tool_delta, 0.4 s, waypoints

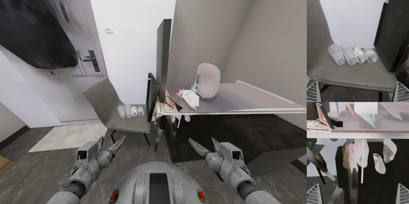R 277 457 295, -2 39 92, 100 -1 3, 119. L -228 441 297, 1 36 93, 100 -3 0, 119. Base. Camera 648, 0 55 84, 100 0 0

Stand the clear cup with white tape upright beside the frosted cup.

R500500500 L500500500 B518491496
